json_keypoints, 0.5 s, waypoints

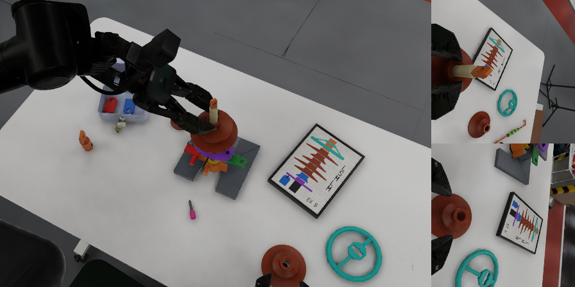R 343 -270 92, 74 20 -64, 26 -97 0, 57. L 520 -3 236, 24 -73 -64, -95 -32 1, 30. Camera 157 -213 954, 40 22 -89, 49 -87 0
{"right": {"points": [254.4, -293.7, 168.6, 333.4, -232.7, 91.7, 353.1, -307.1, 91.4]}, "left": {"points": [490.9, 85.1, 312.2, 496.6, -10.7, 236.0, 543.7, 5.3, 235.6]}}

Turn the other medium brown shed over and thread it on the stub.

{"right": {"points": [271.4, -289.7, 147.8, 351.2, -231.6, 71.0, 369.3, -300.0, 70.6]}, "left": {"points": [490.4, 85.9, 311.3, 489.7, -12.4, 235.1, 551.1, 9.2, 234.5]}}
